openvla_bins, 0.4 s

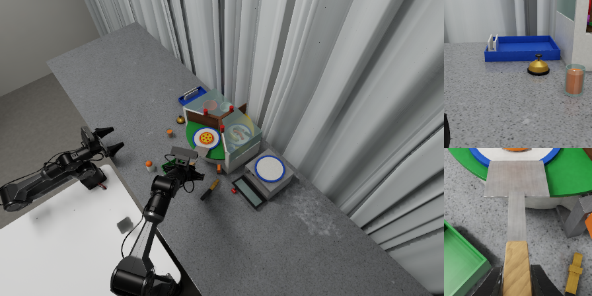R -120 74 991, 18 -16 97, 97 22 -14, 14. L -479 -50 1185, 80 -48 37, 60 67 -43, 100. Camera 1065, 0 -54 -84

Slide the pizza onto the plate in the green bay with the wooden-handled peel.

127 132 125 134 131 126 0 128 128 128 128 128 128 255
